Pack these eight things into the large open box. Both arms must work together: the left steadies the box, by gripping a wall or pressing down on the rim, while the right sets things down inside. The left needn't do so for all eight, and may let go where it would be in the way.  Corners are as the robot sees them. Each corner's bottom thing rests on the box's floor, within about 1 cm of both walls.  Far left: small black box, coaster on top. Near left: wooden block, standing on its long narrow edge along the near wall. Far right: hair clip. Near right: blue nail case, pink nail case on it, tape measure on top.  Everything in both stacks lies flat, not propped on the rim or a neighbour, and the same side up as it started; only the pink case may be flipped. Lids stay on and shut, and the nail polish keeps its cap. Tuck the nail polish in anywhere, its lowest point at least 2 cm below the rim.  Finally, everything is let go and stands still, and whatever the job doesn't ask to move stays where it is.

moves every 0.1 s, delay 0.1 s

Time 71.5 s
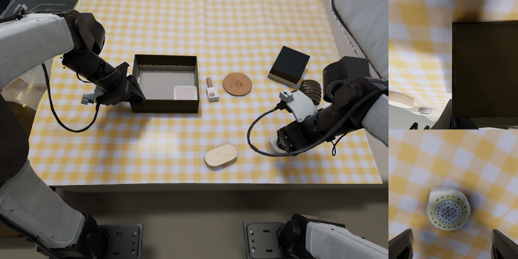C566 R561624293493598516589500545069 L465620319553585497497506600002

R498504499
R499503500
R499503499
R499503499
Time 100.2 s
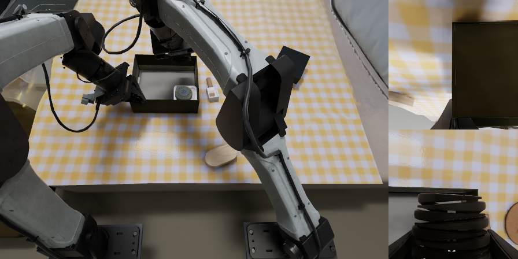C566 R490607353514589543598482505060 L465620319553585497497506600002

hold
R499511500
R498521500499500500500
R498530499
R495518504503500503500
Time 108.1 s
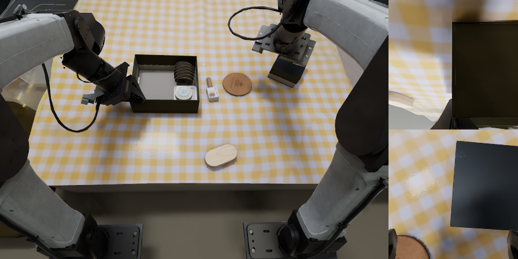C566 R564614356523589540589497455097 L465620319553585497497506600002

R520514504501501501500
R520515503
R517516502500500501500
R513517502499500501500
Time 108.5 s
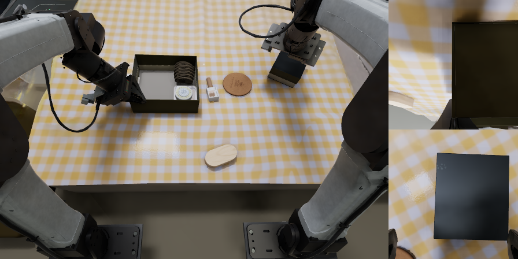C566 R570614357524588540588498452097 L465620319553585497497506600002

R511517502
R510517503499499501500
R510517503499499501500
R511518504499500501500
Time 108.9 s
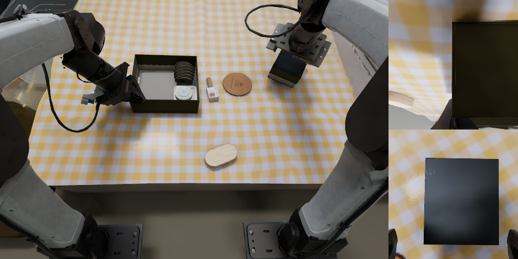C566 R573614357524589540587499450097 L465620319553585497497506600002

R510518504
R507518504
R504518505
R502518505
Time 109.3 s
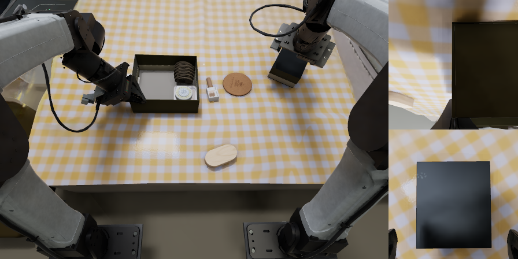C566 R575614357524589540586500449097 L465620319553585497497506600002

R502518505
R502518505
R502518505
R502518503
R501518501
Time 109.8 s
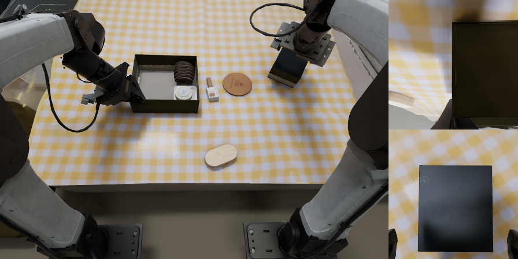C566 R575615358523588542587501450097 L465620319553585497497506600002

R500515498
R500509498
R500503499
hold
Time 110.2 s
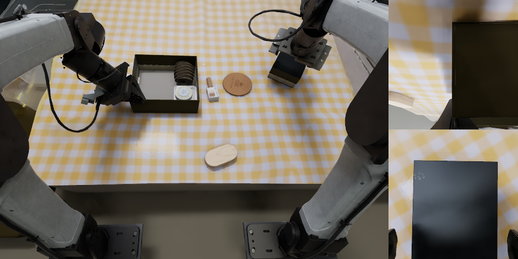C566 R575619358523589540587500451097 L465620319553585497497506600002

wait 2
R501503499
R502506500500501501500
R502509500
R502509500
R501509500
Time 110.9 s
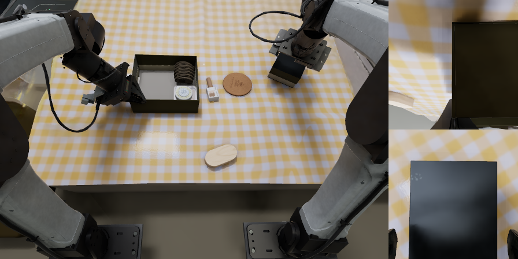C566 R576620358522589539587500451097 L465620319553585497497506600002

R501509501
R501509501500501502500
R501507501
R500504501
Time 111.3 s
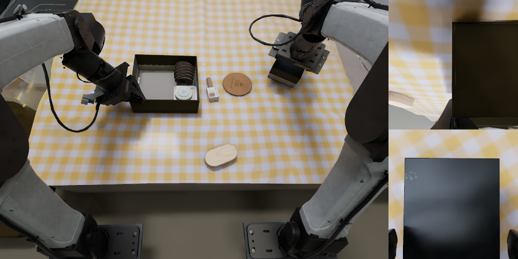C566 R576623358522590539587501450097 L465620319553585497497506600002

hold
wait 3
R499500501
hold
hold
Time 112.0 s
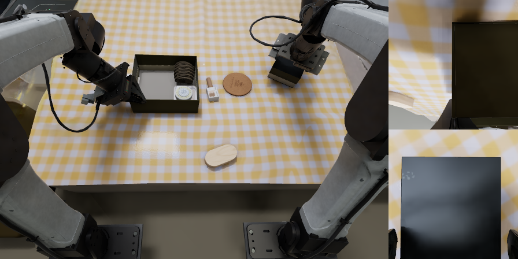C566 R576624358521590539587501450097 L465620319553585497497506600002

hold
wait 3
R501509503
R502518506
R502526506
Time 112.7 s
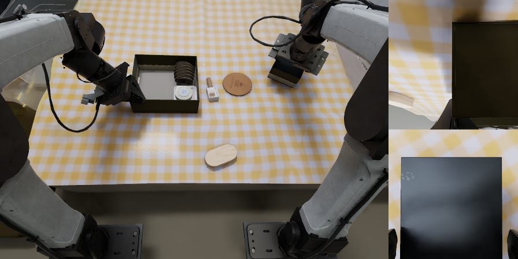C566 R576625359521590539587501450097 L465620319553585497497506600002

R503527505
R503524503
R503518503
R503513502
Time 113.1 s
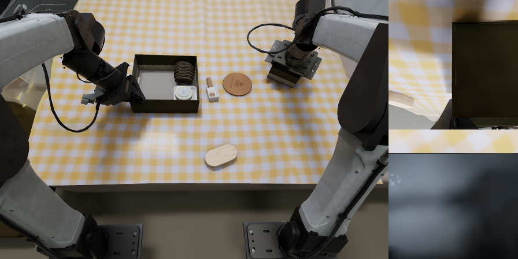C566 R576633361521590539587501450097 L465620319553585497497506600002

R503511501
R503512500
R503513499
R503514499
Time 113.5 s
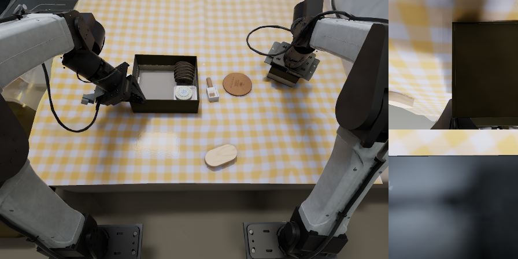C566 R577635362521589540586502450097 L465620319553585497497506600002

R503514499
R503512498
R503509497
R502506496
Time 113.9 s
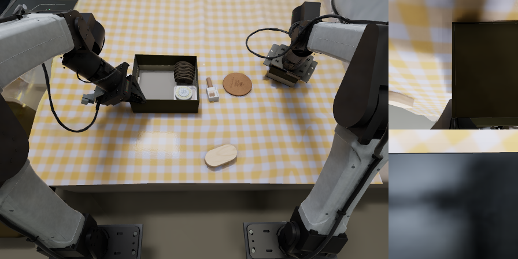C566 R577637362521589540586502450097 L465620319553585497497506600002

R502505496
R502505496
R502505495
R502505495
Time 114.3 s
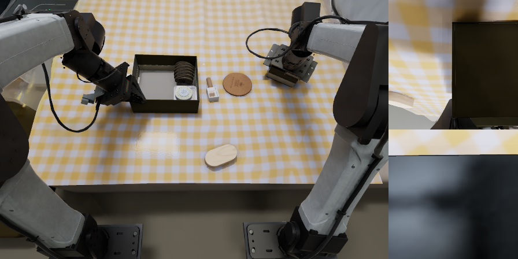C566 R577637363521589541586502450097 L465620319553585497497506600002

R502505494
R501505494
R501505494
R501506494497499499500
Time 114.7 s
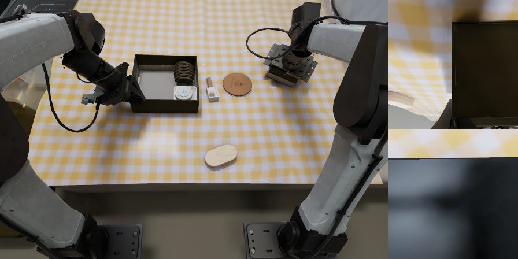C566 R577637363522589541586502450097 L465620319553585497497506600002

R501507494497499498500
R501506494497500498479
R500506493497500499479
R499506494497500500486
R499506494497499500486
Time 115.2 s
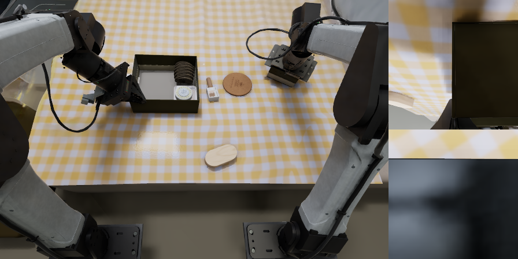C566 R578637363523588541586501450091 L465620319553585497497506600002

R499506494497499500486
R499506494497499500490
R498506494497499500490
R499506494497500500490
R499506494497499500490
R499506494497499500490
R499506494497499500490
R498506494497499500490
R499506494497499500490
R499494494497499500490
R499481494497499500490
R491469493497497500490
R484457493498494500490
R474453494500486500490
R466449496503479499490
R456447501506474499490
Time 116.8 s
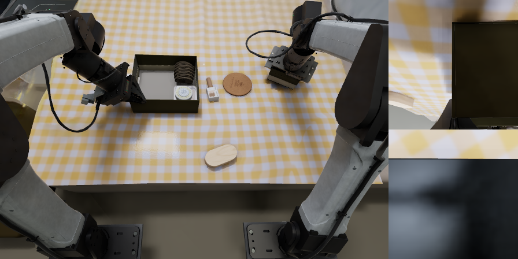C566 R575634359519591536590499456091 L465620319553585497497506600002

R450449500507471499490
R448454499507471499490
R449457497507471500490
R450457497507471500490
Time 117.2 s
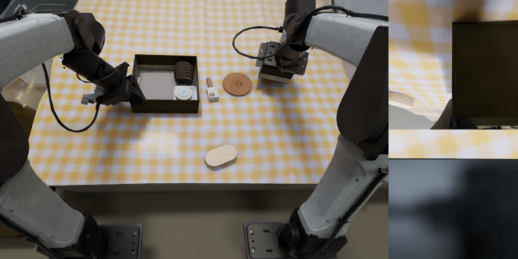C566 R561628358508591542598501480091 L465620319553585497497506600002

R450455498508470500490
R449453498508470500490
R448454496508470500490
R448454495508470501490
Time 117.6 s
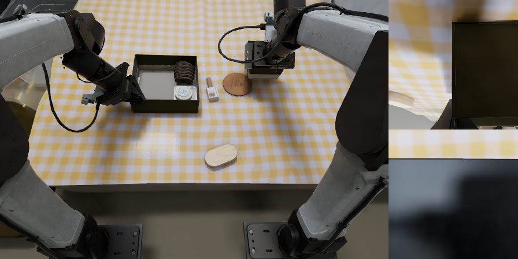C566 R548624357496590544600502506091 L465620319553585497497506600002

R448453495508470501490
R449450496509470501490
R448446498510470502490
R447442500511470502490
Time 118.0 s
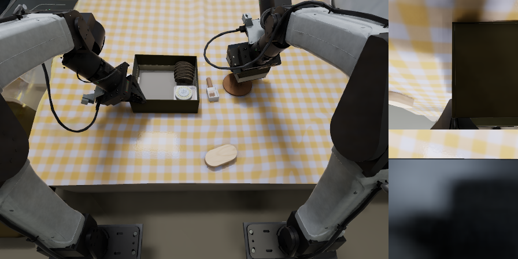C566 R535622354484590540595503532091 L465620319553585497497506600002

R446441500512470503490
R446443498511470503490
R447447495510469503490
R447450494509469503490
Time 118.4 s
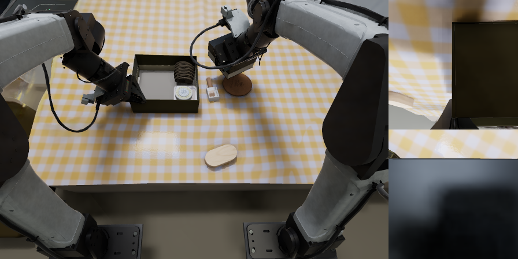C566 R521613354472588539583502556091 L465620319553585497497506600002

R447456493507469503490
R449464492506470502490
R450473490504470502490
R456480488502469502490
